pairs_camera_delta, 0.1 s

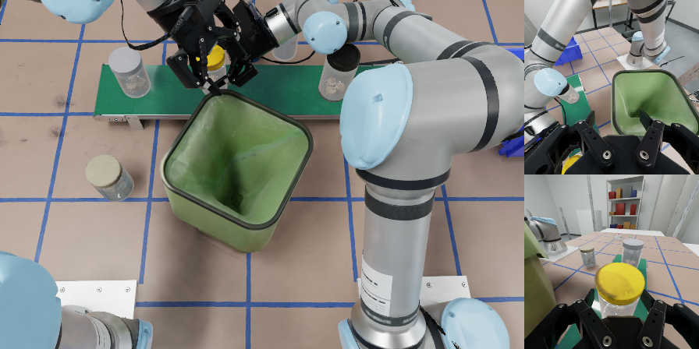R -126 -243 945, -84 46 28, -36 -87 35, 87. L -53 -172 697, 53 56 64, -44 83 -35, 88. Camera 926, 3 -38 -93

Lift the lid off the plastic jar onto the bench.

R: position x=+1 y=-2 z=+0 rotation rx=+0.2 ry=+0.0 rz=+0.0 grip=+1 | L: position x=+0 y=+0 z=+0
